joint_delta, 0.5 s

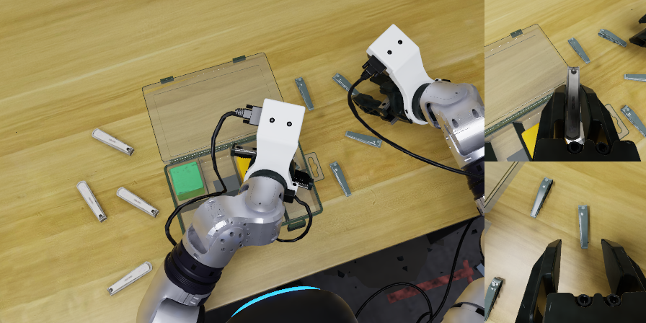R joints -57 -65 34 23 50 45 32, 383 -234 52, 57 33 -75, 49 -87 -1, 37. L joints -64 1 -27 0 -65 65 53, 343 -92 89, 69 -40 -61, -50 -86 0, 13. Camera 85 38 918, 27 -8 -96, -27 -96 0

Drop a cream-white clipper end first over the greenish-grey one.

R492501507526485481521501 L511478460523540457487487
